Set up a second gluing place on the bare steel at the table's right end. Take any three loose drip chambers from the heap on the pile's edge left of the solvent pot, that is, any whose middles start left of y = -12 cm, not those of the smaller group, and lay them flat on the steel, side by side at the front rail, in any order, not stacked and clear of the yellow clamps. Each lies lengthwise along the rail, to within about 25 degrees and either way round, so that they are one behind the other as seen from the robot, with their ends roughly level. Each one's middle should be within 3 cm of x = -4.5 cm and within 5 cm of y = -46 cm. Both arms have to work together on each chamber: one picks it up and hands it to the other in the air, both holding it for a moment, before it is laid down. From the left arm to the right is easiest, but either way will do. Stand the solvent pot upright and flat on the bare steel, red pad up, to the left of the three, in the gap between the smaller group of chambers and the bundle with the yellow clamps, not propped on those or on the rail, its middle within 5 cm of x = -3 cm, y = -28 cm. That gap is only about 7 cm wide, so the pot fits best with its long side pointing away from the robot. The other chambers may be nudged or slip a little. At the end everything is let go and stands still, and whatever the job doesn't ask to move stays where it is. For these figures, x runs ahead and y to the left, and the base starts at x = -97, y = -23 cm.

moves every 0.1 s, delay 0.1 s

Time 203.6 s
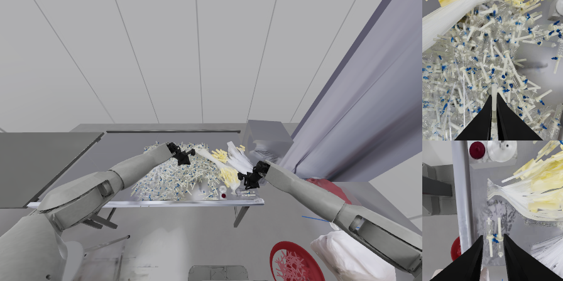C542 R560699345464593495505508600027e635624259 L465684383546588514522504402006e401604279 E500542

R483491488503503514500 L520497473502499486495
R477488485504504518500 L520499466502499483495
R481491486503503514500 L513498477502498488495
R476488485504505518500 L524489473504498482495
R481491487503503515500 L518494478503499487495
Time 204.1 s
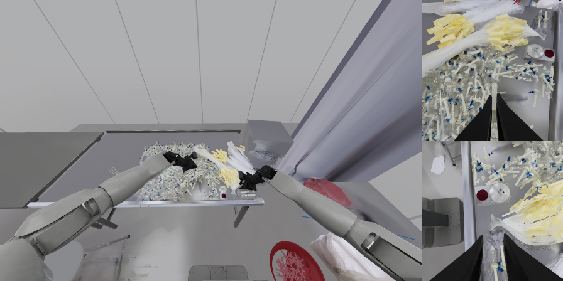C542 R548691341437578506511502599027e636629247 L479680372570568523526505404006e394611266 E500542

R475485488504505520500e493516471 L526491471503499482495
R479491487502503515500 L518498476502499488495
R471485486505505521500 L525494470503499483495
R474490486503503516500 L518496477502499488495
R471490488504505521500 L525490473504499482495
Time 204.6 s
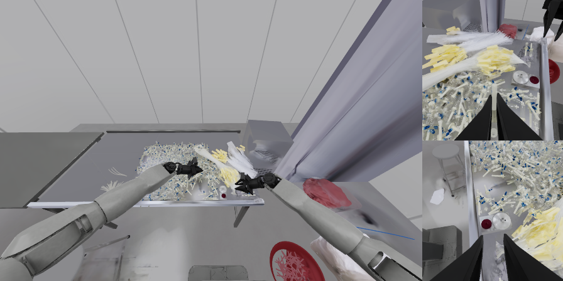C542 R537683338418554518520498598027e633636236 L492674361586543528529504405006e392617256 E500542

R467488490506506526500 L530490468505498479495e505522472
R468488497507507528500 L531489467505498478495e508524472
R471500495504505523500 L530497465503499481495
R479502500503505518500 L528498471501500485495
R485497504503504515500 L522495480501500489495
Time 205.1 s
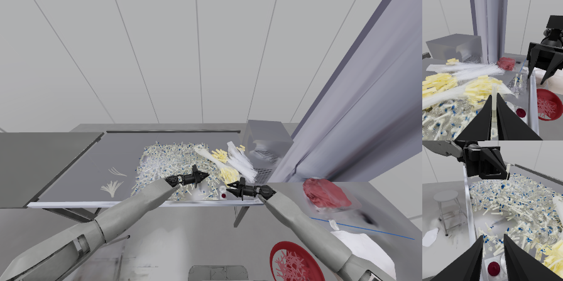C542 R525680336406520528528499596027e624644227 L501670350593515534534503406006e394624247 E500542

R491497505503503511500 L514493489502500492495
R494497505502502508500 L510491494502500493495
R495498503501502505500 L507495495501500495495
R495498501501501504500 L507496494501500496495
R496498501501501504500 L506499494
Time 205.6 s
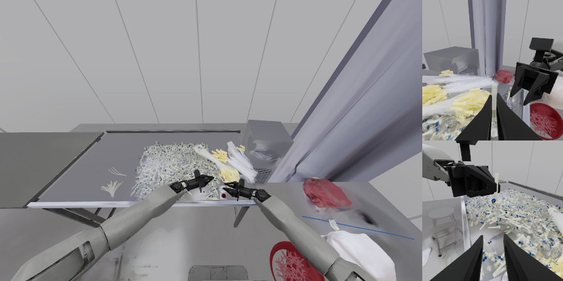C542 R521679338406503533533500594027e616649225 L508668345594502534534502406006e397628243 E500542

R498499501501501503500e490503498 L505499495500500498495
R499498500 L504497497
R498498499 L503498498
R499499499 L502499499
L501498499
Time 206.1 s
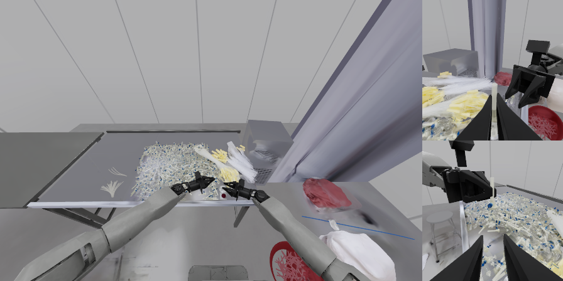C542 R521679338406500535535501594027e614650224 L509668344594500535535502406006e397629243 E500542

L501498499
L501498499
R499498500 L501498499
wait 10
R491498503500500501500
R483497506500500502500
R475496508499500503500
R471493509499499503500
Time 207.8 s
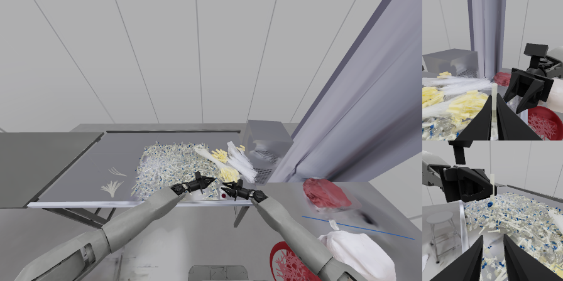C542 R518680339406499534534502594027e611651225 L509668344594500534534502406006e397629243 E500542

R476493508
R482495508
R488497506
R491499505
R493499503
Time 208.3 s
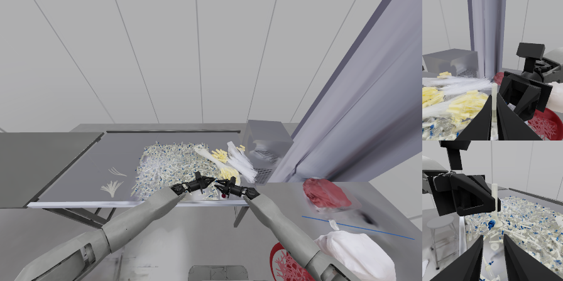C542 R508679342406497533533502594027e605652229 L509668344594500534534502406006e397629243 E500542

R493498502
R496498501
R498499501
hold
hold
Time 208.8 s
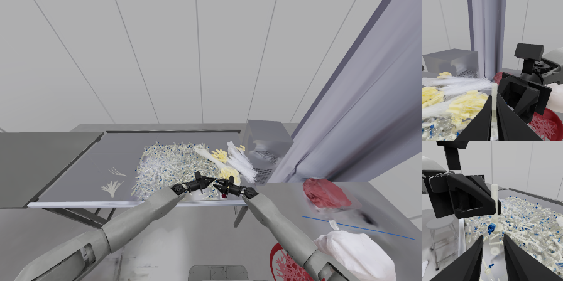C542 R507679342406497533533503594027e604653230 L509668344594500534534502406006e397629243 E500542

R499498500
R499498500
R499498500
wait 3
R500499500500500500473
R500499500500500500473
R500498500500500500486
R500498500500500501489
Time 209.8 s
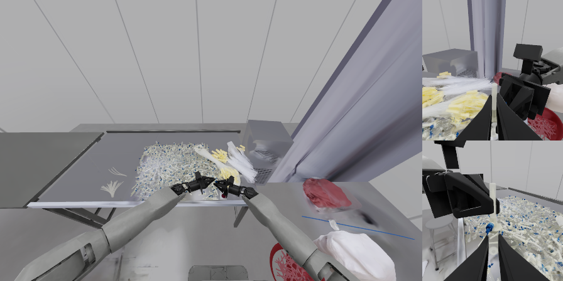C542 R507679343406498534534503594012e604653230 L509668344594500534534502406006e397629243 E500542

R500499499500500501489
R500498500500500500489
R500498500
hold
hold
R500498500
hold
hold
L500499500500500500515
L500499500500500500515
L500499500500500500513
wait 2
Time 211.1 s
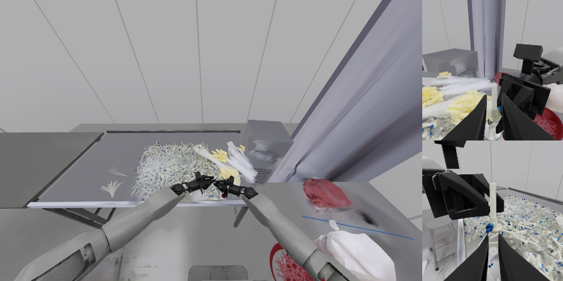C542 R507679343406497534534503594012e604653230 L509668344594500534534502406019e397629242 E500542

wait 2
R508499497 L498498499
R515499494 L495498498
R532501490500499497490 L490499497
R549506486499499493490 L487499496
R555513489496496482490 L481499495
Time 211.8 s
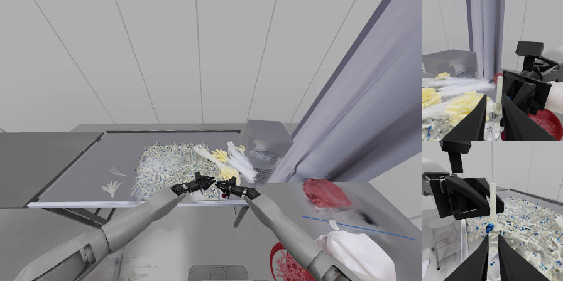C542 R512678340405498532532502595012e608651229 L509667342594499534534501406019e397629242 E500542

R538511495496497484490 L484499497
R535508498496494479490 L483499495
R535508499494492473490 L483499494
R542511498493490467490 L481499492
R552509505494492466490 L480500493
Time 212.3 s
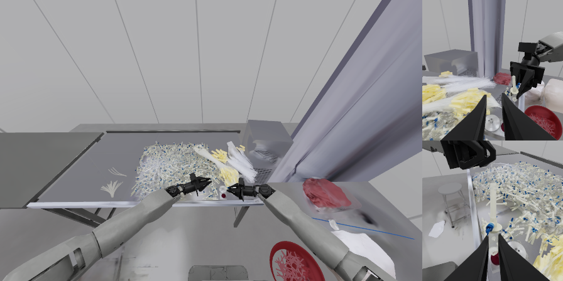C542 R532688335411542518521503598012e627641232 L501667340594499534534501406019e392626239 E500542

R551508506494492466490 L481500494
R545508502493491467490 L485499495
R544508503493491468490 L487498496
R544507504494491468490 L489498496
R542506506495492469490 L489498496
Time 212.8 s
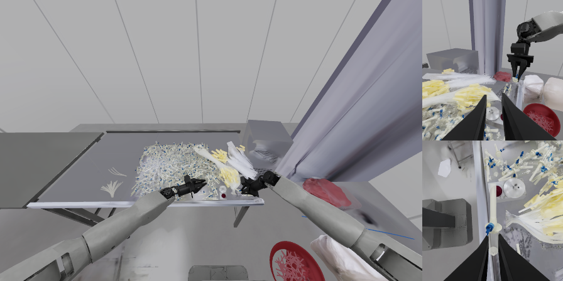C542 R554696334447585497507508599012e639628245 L495668338594500535535501406019e389624236 E500542

R530500508497495480490 L492498497
R531501508497495480490 L493498497
R537507504495494475490 L493498497e498498494
R536516502494494474490 L493498498e498498494
R527513509497495480490 L493500497
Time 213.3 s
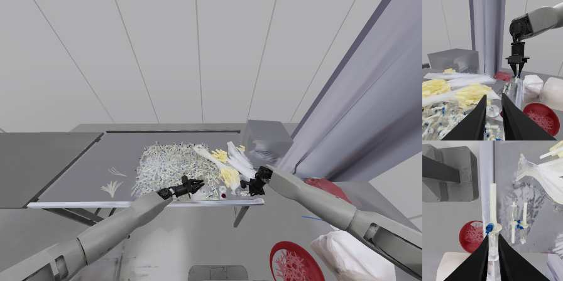C542 R572703332489598484501516599012e639621256 L491667338594499535535502406019e387623235 E500542

R514513510499498489490e488502511 L495501496
R502515505500499496490e488508503 L494501496
R498517499 L495500497
R500517495 L495499498
R501512497 L496498498
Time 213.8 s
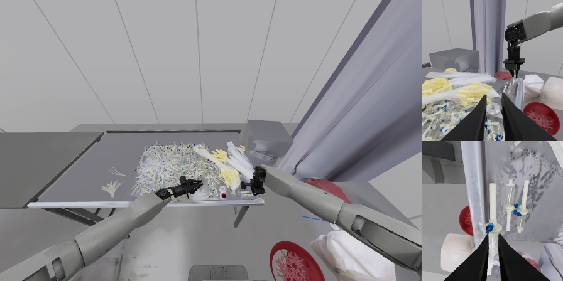C542 R575708336499599484501516599012e636622261 L490667337594499535535502406019e387622234 E500542

R500507500 L496498498
R499505500 L496499498
R499504500 L496499498
R499502499 L497499498
R500501499 L497498499
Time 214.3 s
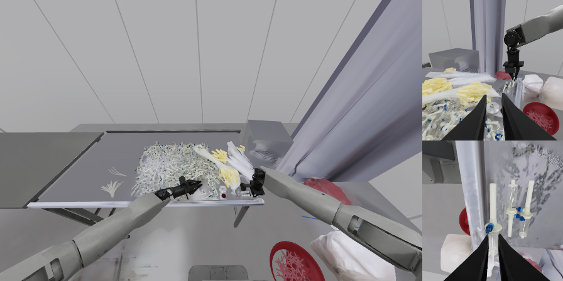C542 R576712335499599483501517599012e634623261 L489668336594499535535502406019e386622233 E500542

L498498499
L498498499
L498498499
L498499500
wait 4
R500503500
R500509500
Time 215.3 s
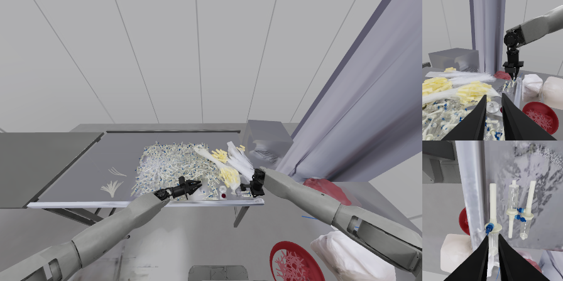C542 R576713335499599484500516599012e634624261 L489667336594500534534502406019e386621233 E500542

R500512500499499500490 L501498500
R499513499 L500498500
R498510500 L500498500
R499507500
R500506499
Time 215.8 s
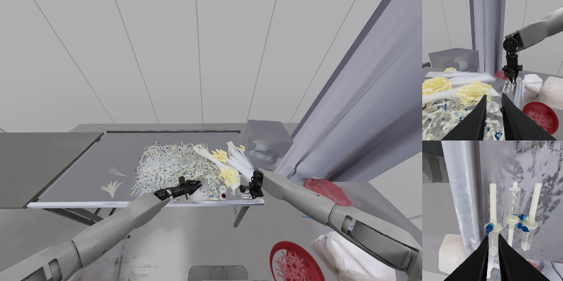C542 R576718335499599483499517599012e631626261 L489667336594500534534502406019e386621233 E500542

R500506499
R500505500
R499505500
R499503500
R500502500
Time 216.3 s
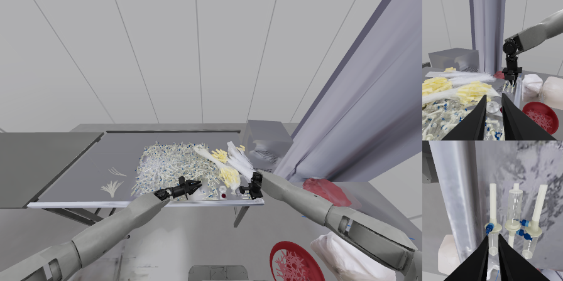C542 R576722335499599483500517599012e630627261 L489667336594500534534502406019e386621233 E500542

hold
hold
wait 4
R500499500500500500514
R500499500500500500509
R500499500500500500507
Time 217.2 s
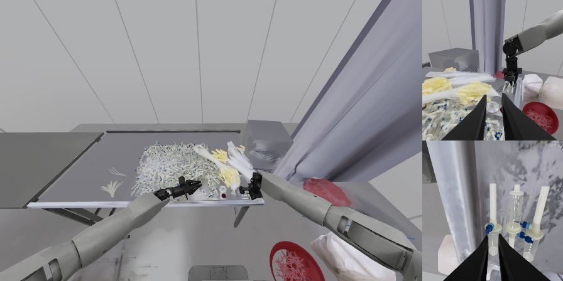C542 R576722336499599483500517599021e630627261 L489667336594500534534502406019e386621233 E500542

R499498499
R499498499
R499498499
R500496500
R500494501
R501491502
R501488502
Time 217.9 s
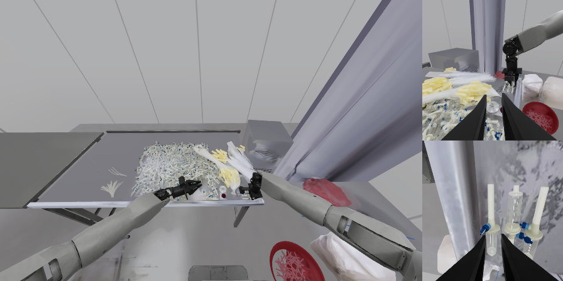C542 R575722335499599483499517599021e630627261 L489667336594500534534502406019e386621233 E500542

R502482503
R503477506
R505473508
R505472509
R504477507
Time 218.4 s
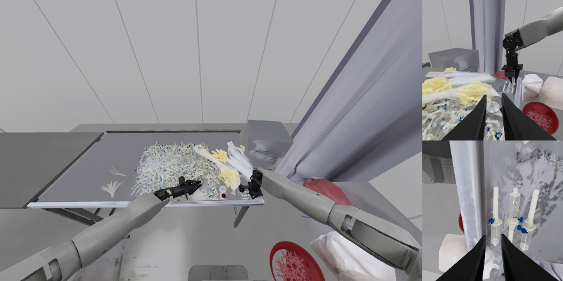C542 R574715335499598482498518598021e632625262 L489667336594500534534502406019e386621233 E500542

R504481507
R504485505
R504487505
R504489505
R503490504
